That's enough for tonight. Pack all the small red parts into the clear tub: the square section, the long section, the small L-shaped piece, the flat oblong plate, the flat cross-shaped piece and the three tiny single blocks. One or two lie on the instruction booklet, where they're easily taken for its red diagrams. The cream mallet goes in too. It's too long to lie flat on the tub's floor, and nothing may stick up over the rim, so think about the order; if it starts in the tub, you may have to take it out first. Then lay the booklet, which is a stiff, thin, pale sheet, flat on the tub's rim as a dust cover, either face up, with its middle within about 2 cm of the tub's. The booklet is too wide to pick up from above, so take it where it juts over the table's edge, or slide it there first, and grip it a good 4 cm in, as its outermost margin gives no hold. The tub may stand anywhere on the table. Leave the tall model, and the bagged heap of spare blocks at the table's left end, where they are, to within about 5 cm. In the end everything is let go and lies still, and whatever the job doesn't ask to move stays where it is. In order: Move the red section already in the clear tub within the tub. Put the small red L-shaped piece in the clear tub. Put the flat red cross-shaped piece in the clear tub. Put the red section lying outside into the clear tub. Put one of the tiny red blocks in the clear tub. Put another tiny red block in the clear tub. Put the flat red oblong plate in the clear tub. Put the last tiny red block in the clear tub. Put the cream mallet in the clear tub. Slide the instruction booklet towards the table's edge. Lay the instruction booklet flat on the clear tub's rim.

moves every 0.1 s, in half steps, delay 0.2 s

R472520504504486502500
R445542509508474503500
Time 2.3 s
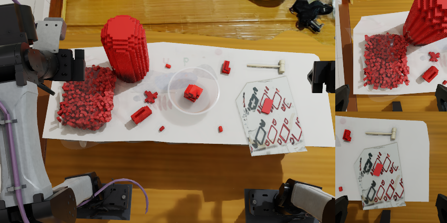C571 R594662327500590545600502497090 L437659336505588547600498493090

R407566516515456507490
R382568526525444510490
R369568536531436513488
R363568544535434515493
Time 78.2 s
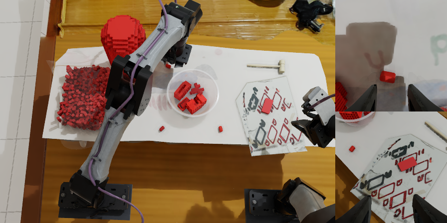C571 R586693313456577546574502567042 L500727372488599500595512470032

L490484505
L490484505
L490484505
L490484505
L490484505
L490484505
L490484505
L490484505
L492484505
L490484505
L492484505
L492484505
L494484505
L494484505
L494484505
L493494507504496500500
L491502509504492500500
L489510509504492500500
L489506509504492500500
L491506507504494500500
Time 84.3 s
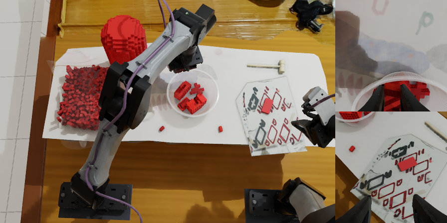C571 R586693313456577546574502567042 L508715359493600504595506530016

L517482464479466510490
L506508451479466512490
L490516437479466512490
L499510448487468507490
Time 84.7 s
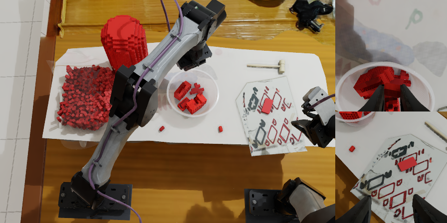C571 R586693313456577546574502567042 L513711360494600502590505543016

L506506457490468505490
L511496465496466500490
L514490471498466498490
L512492471498466498490
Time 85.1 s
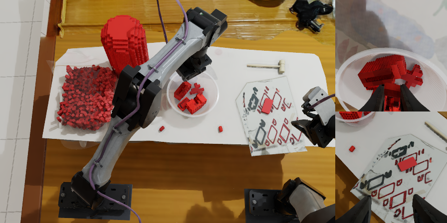C571 R586693313456577546574502567042 L513715352488599492582514555016

L521492468502474496490
L527496460504482496490
L527504466504490496490
L524504480505494494490
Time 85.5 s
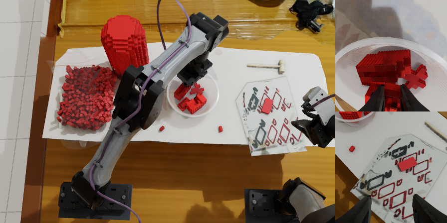C571 R586693313456577546574502567042 L514719348487598487571518568016

L518500494507496491490
L508500499505496494490
L508494501505498494490
L508490501505498494490
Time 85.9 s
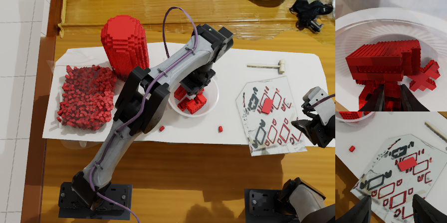C571 R586693313456577546574502567042 L516724344487598487570519569016

L504486500505500494490
L500488498504500496490
L500488500503500494490
L502486504503500494490
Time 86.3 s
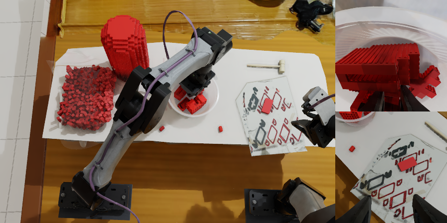C571 R586693313456577546574502567042 L517727344488598488569517570016

L500486502503500494490
L502482500504500496490
L502480498
L502476498
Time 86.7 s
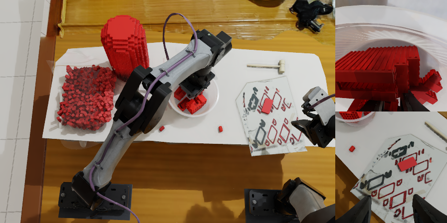C571 R586693313456577546574502567042 L517729344488599488570517570016

L502476498
L502476498
L502476498
L502476498
L500476500
L500480500
L498488498
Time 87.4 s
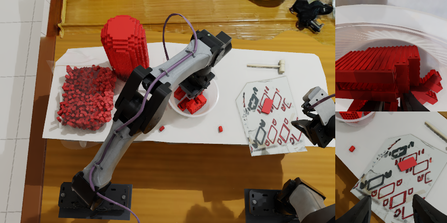C571 R586693313456577546574502567042 L517729344489599489570516570016

L498496496
L497498494
L497498494
L497498494
L496498496
L496498496
L496498496
L497498494
L497498494
L498498496
L498498496
L498498496
L498498496
L498498496
L498498496
L498498496498500500514
L498498496498500500513
L498498498500500500510
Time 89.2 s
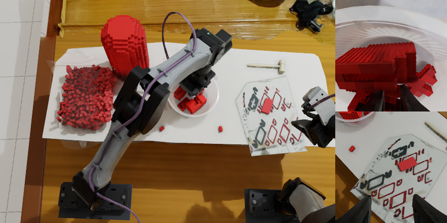C571 R586693313456577546574502567042 L517726345490599490570514570016

hold
hold
hold
L500494500
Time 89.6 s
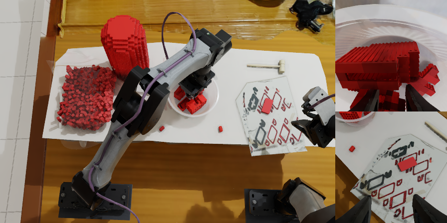C571 R586693313456577546574502567042 L517726344490599489570515570027

L500488500
L500476500
L500466500
L496446496
L491432491
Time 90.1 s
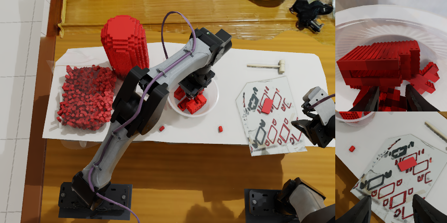C571 R586693313456577546574502567042 L517725344490599489570515570027

L482436481500508498500
L478446476500518498500
L476470474498532498500
L478490476496544500500
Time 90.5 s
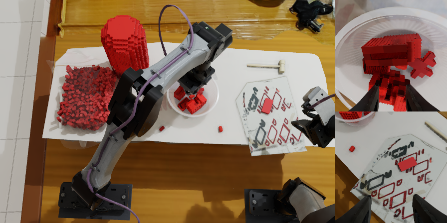C571 R586693313456577546574502567042 L516716343491599491570513570027

L482500481498550498500
L487502487500554496500
L487500491503556494500
L491496493505558492500
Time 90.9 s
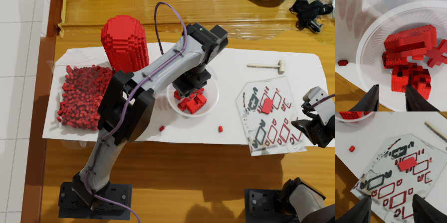C571 R586693313456577546574502567042 L511712338490599489581515557027

L491496493505560492500
L491496493505560492500
L491500493505560494500
L489502491507560493500
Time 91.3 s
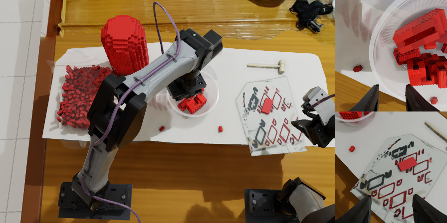C571 R586693313456577546574502567042 L507711334491599490593512535027

L489502489507560493500
L489502489507562493500
L491500491507562491500
L491502493507560491500
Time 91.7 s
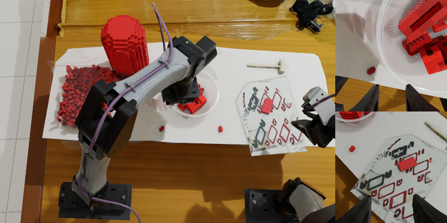C571 R586693313456577546574502567042 L504711330491599492599510513027

L493504493507560493500
L493506493505560494500
L495508494505560494500
L495508494505560492500
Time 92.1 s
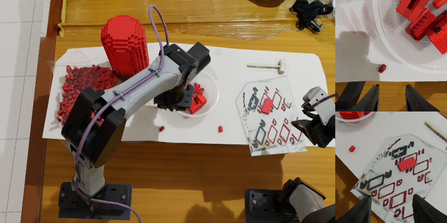C571 R586693313456577546574502567042 L500710326494600494599505484027

L496508496505560492504
L498508496505560492500
L500510498505560492500
L500510498505560490500
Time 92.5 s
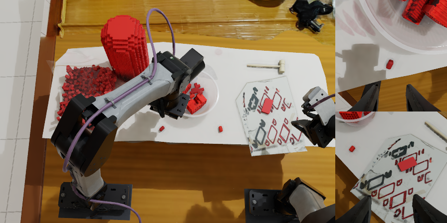C571 R586693313456577546574502567042 L496710322495600495591503459029

L497518494505552492500
L493522489505546492500
L495544490505532492500
L498560496505520494500
